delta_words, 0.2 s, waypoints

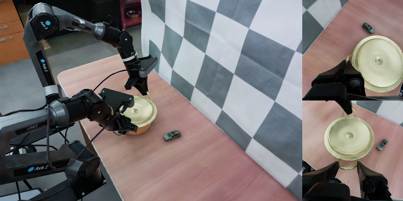R -103 558 486, 21 87 45, 91 -1 -41, 51. L -26 556 666, 35 91 -22, -42 -6 -91, 6. Camera 645, 0 67 74, 100 0 0

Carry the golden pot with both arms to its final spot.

R left 2 away 1 tipaway 0 open 17 L left 1 down 2 tipaway 0 open 21
